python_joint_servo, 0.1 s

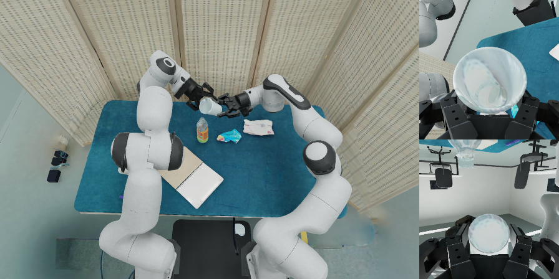R joints -40 69 63 -79 28 93 25, 612 -12 296, -43 90 0, -90 -43 1, 56. L joints -18 37 24 -75 -63 73 136, 607 22 330, -42 -76 -50, -31 64 -71, 66. Camera -86 15 1228, 50 1 -87, 3 -100 1
right.servo_j([-0.697, 1.213, 1.094, -1.372, 0.496, 1.623, 0.432])
right.gripper.move(0.056)
left.servo_j([-0.319, 0.649, 0.411, -1.314, -1.094, 1.266, 2.373])
left.gripper.move(0.066)

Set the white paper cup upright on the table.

left.servo_j([-0.311, 0.622, 0.421, -1.331, -1.083, 1.239, 2.375])
left.gripper.move(0.067)
